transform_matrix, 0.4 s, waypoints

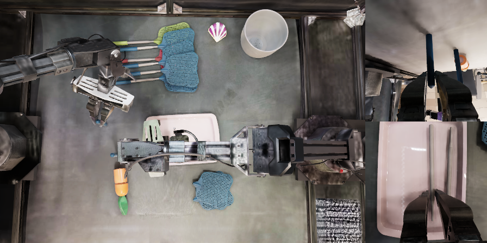R 6 -5 17, 7 -45 -89, -99 -11 -2, 7. L 72 193 78, -66 23 -71, -33 -94 0, 11. Camera 0 -9 854, 10 -4 -99, 1 -100 4
right matrix: 0.092 -0.993 0.067 0.006 -0.884 -0.113 -0.455 -0.005 0.459 -0.017 -0.888 0.017; gripper: 0.007
left matrix: 0.672 -0.330 -0.663 0.072 -0.235 -0.944 0.232 0.193 -0.702 0.000 -0.712 0.078; gripper: 0.011

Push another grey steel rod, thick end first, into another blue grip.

right matrix: 0.094 -0.993 0.065 0.002 -0.878 -0.113 -0.465 -0.008 0.469 -0.013 -0.883 0.021; gripper: 0.000
left matrix: 0.673 -0.332 -0.661 0.073 -0.234 -0.943 0.235 0.193 -0.702 -0.003 -0.712 0.086; gripper: 0.000
